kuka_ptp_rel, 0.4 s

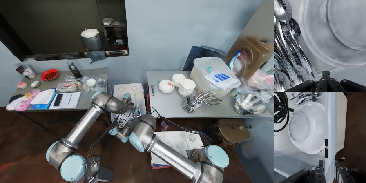R joints 144 -8 68 -176 -116 -47, 464 262 -279, 58 5 -81, -81 -7 -59, 23. L joints 56 -8 68 -159 -87 -18, 714 104 -350, 16 -4 -99, 26 96 1, 0. Camera -97 50 971, 62 -3 -78, -7 -100 -1

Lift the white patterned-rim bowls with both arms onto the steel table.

R: GRIP(0.3)
L: PTP_REL {A1 0.62, A2 0.45, A3 -1.33, A4 2.91, A5 -1.10, A6 2.40}
